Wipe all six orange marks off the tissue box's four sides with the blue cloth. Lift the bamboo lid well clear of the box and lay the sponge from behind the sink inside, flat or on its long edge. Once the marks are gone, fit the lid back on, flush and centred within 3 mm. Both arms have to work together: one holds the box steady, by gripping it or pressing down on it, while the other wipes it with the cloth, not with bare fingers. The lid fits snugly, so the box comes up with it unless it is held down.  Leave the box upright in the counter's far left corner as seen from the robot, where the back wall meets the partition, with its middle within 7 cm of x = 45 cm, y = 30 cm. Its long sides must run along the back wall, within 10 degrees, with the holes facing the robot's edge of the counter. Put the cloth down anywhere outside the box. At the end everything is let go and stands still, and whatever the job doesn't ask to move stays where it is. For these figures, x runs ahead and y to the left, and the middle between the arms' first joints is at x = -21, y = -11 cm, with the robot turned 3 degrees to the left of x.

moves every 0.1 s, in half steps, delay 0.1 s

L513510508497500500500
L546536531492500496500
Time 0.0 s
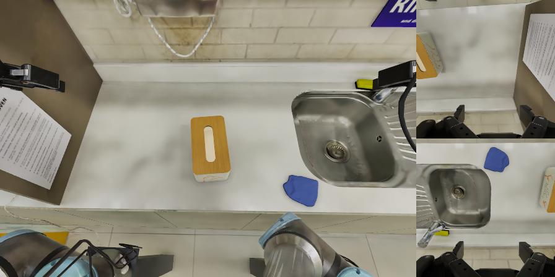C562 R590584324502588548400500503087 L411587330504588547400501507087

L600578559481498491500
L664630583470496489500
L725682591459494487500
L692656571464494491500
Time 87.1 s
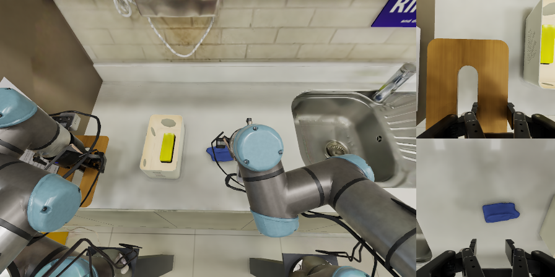C562 R520649326502588547400500505050 L411651306501600500600499500047

R503504498
hold
hold
hold
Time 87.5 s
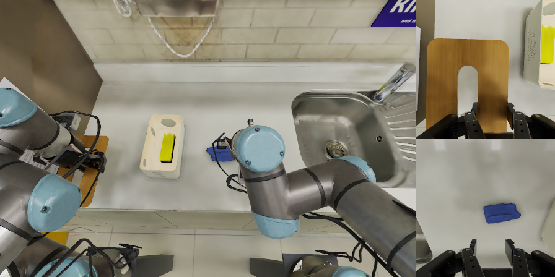C562 R520649326503588547400501504050 L411651306500600500600500500047

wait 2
L516500516
L561506552501502502490
L625516598
L698532635501506502490
L674530615
L713546614500506500490
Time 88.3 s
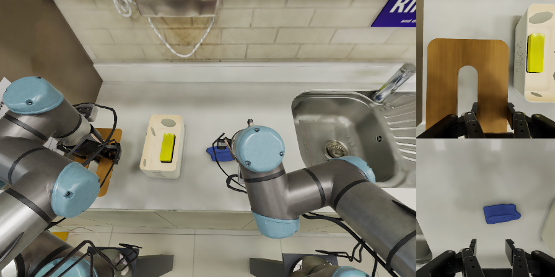C562 R520649326503588547400500504050 L423653316500600500600500499047

L720558597
L699556578500504500490
L649544552
L597530530
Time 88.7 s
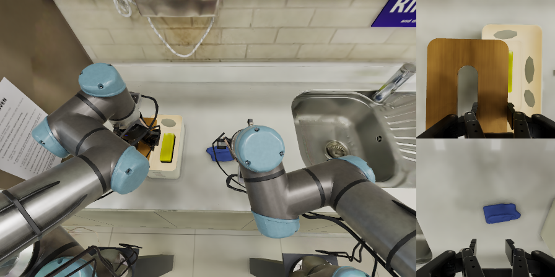C562 R520649326503588547400500504050 L447659328500600500600500496047

L554516514
L527508508
L512504504
L507502503
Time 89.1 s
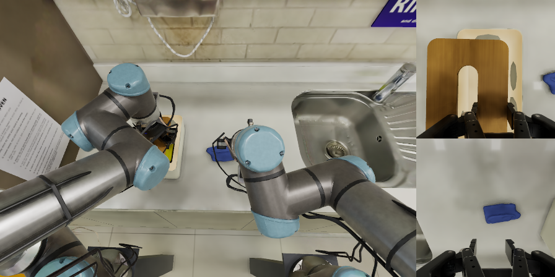C562 R520649326503588547400500504050 L456662330500600500600500496047

hold
hold
hold
hold
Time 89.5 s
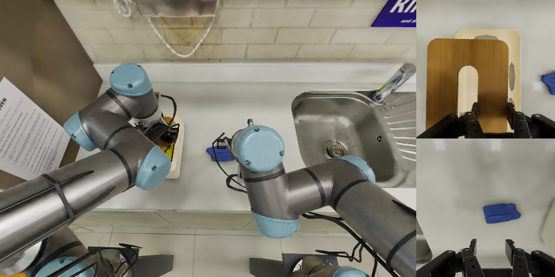C562 R520649326503588547400500504050 L457662331500600500600500496047

hold
L507504507
L514508512
L521512519
L525514522
L527514520
L525514519500498500490
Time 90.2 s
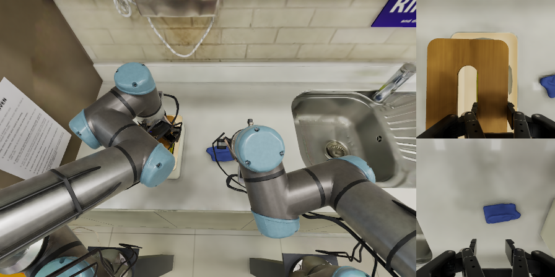C562 R520649326503588547400500504050 L459663333500600500600500496047

L523512518
L522512517
L519510516
L516510513
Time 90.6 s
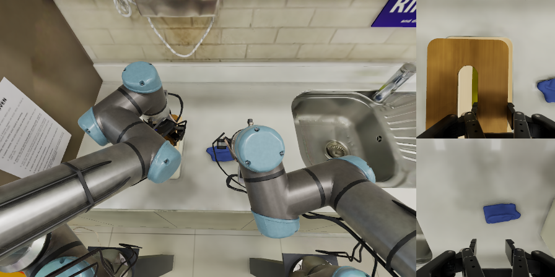C562 R520649326503588547400500504050 L461664335500600500600500497047

L515508511501498502490
L514508510
L514508510
L511506509
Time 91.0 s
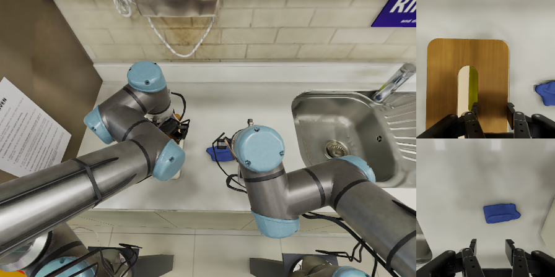C562 R520649326503588547400500504050 L463665336500600500600500497047

L510506508
L506506505
L505508504
L502508503
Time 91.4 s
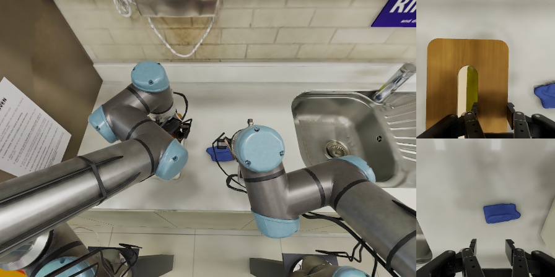C562 R520649326503588547400500504050 L465666337499600500600501497047

L501510502
L500512500
L497512500
L496514498
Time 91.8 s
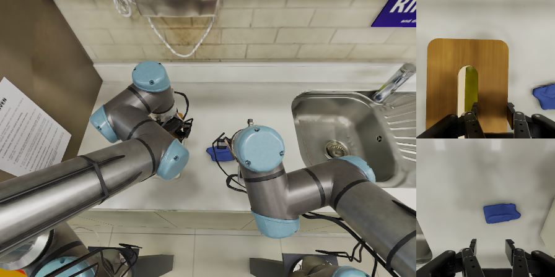C562 R520649326503588547400501504050 L465666338500600501600500497047

L500500500500500500490
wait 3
L501500502
L504500502
L504502502
L503504500
L500506500
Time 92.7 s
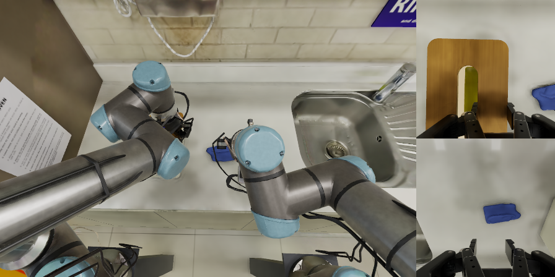C562 R520649326503588547400501504050 L466666338500600501600500497047

L500508500
L500508500
L497508500
L496510498
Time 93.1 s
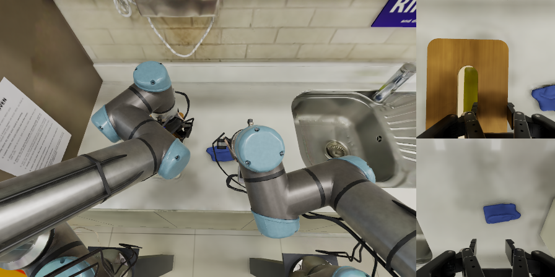C562 R520649326503588547400501504050 L466667338500600501600500497047

L496510498
L496508498
L496510498
L496510498
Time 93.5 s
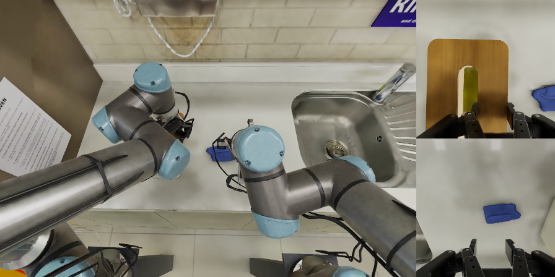C562 R520649326503588547400501504050 L466667339500600501600500497047

L496512498
L495514496
L495516496
L494514495
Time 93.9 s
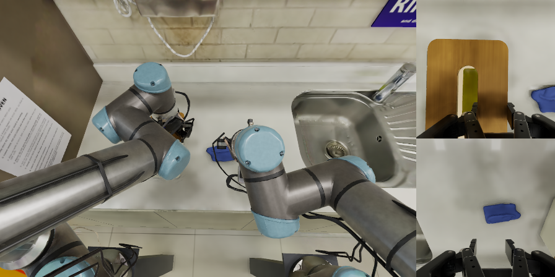C562 R520649326503588547400501504050 L467667339501600502600499497047

L493514493
L493514493
L493514493
L493514493
L493514493
L493514493
L493514493
L493514493
L494514495
L494514495
L494514495
L493514493
L493514493
L497508495499500498490
L500500500503500493490
L499500498503500493490
L499500498503500493490
L498500494
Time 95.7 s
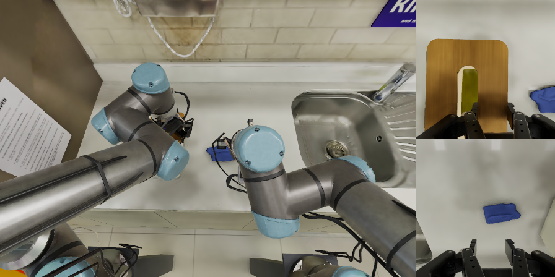C562 R520649326503588547400501504050 L467667339503600503600497497047

L500500493
L499500491
L498502490
L498502490
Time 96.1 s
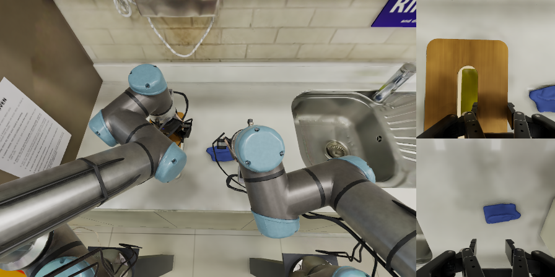C562 R520649326503588547400501504050 L467667339504600504600496497047

L499504491498500501490
L498504494
L498506494496500501490
L495506496
L493504497
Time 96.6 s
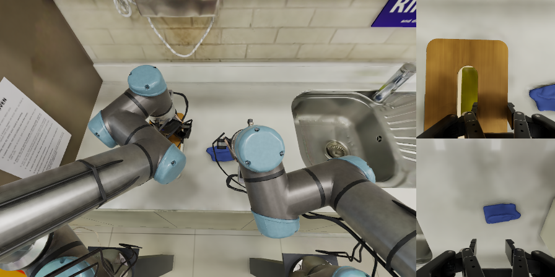C562 R520649326503588547400501504050 L467667338504600503600496497047

L493504497
L492504499
L492504499
L493504497500500503490
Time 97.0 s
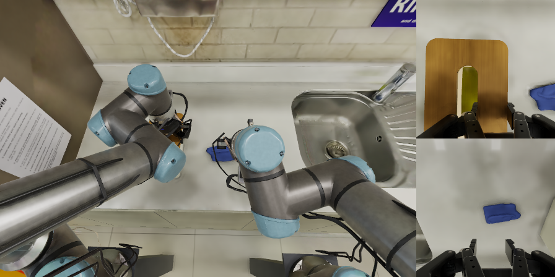C562 R520649326503588547400500504050 L466667338504600502600496498047

L493506497
L494508499499500506490
L496510498500500507490
L496508498500500507490
